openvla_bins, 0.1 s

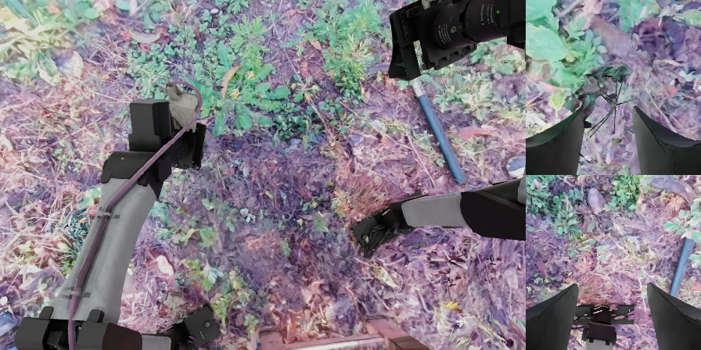R 255 -197 495, -20 -24 95, 90 -43 8, 66. L -171 -57 683, 16 -33 93, 97 23 -8, 45. Camera 940, -1 -17 -99

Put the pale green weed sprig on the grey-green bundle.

128 128 128 128 128 128 190 118 132 127 127 127 117 0
